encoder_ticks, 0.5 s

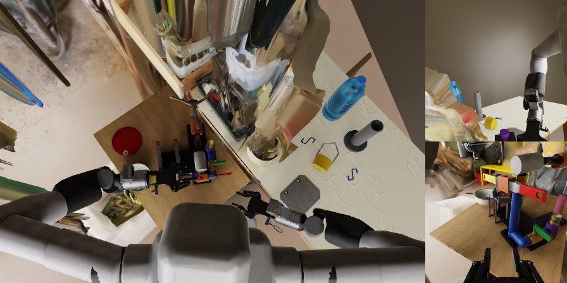R joints 31 83 -101 -119 31 -36 2, 202 -87 71, 34 91 -26, 94 -35 0, 31. L joints -76 74 127 -115 -59 -51 -33, 250 59 219, 8 -99 12, -99 -8 -7, 13. Camera 46 10 1223, 30 -1 -95, 3 -100 1
2402,2995,901,692,2396,1639,2074,31,1184,2894,3497,738,1371,1466,1676,13

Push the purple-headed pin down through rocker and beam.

2402,2995,901,692,2396,1639,2074,32,1220,2855,3499,768,1351,1466,1700,0
